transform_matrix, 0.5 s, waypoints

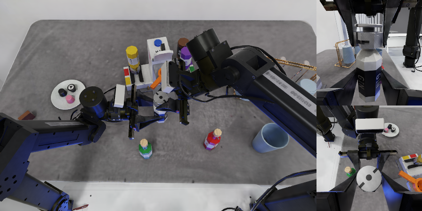R 259 2 250, 1 71 -71, 100 -2 -1, 40. L 259 6 188, 2 -100 0, -100 -2 0, 42. Camera -1 -3 726, 46 2 -89, 2 -100 -1
right matrix: 0.022 1.000 0.007 0.259 0.707 -0.020 0.707 0.002 0.707 -0.010 -0.707 0.250; gripper: 0.040
left matrix: 0.002 -1.000 0.020 0.259 0.000 -0.020 -1.000 0.006 1.000 0.002 0.000 0.188; gripper: 0.042

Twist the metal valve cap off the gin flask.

right matrix: -0.142 0.985 -0.096 0.257 0.687 0.168 0.707 0.001 0.713 0.034 -0.701 0.256; gripper: 0.000
left matrix: 0.009 -1.000 0.012 0.257 -0.002 -0.012 -1.000 0.006 1.000 0.009 -0.002 0.187; gripper: 0.000
